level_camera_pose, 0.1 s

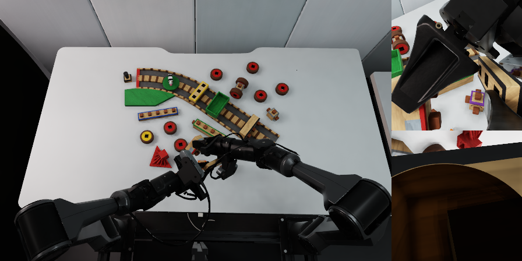R 9 786 267, -78 55 31, -63 -64 -44, 31. L 34 778 186, 73 47 49, 55 1 -84, 15. Camera 954, 0 93 37, 100 0 0
R502696317422555531437436456031 L508694297573547549555501416015

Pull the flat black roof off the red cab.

R505696321425555535434439456016 L505701294571556543552500415000
